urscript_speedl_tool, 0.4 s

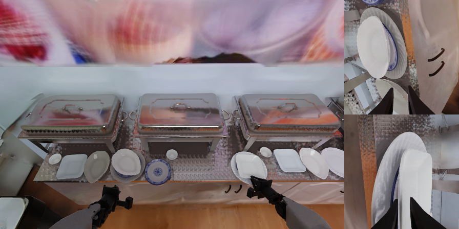R 450 941 355, -29 49 82, 3 -85 52, 14. L -271 869 271, 4 74 68, -16 67 -72, 18. Base. Camera 980, 0 75 66, 100 0 0

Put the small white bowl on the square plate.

speedl(in_tool([0.049, 0.015, -0.087, 0.03, -0.04, -0.02]), a=5) # right
rq_move(211) # right
speedl(in_tool([0.000, 0.000, 0.000, 0.00, 0.00, 0.00]), a=5) # left
rq_move(201) # left
set_base([0.000, 0.000, 0.000])
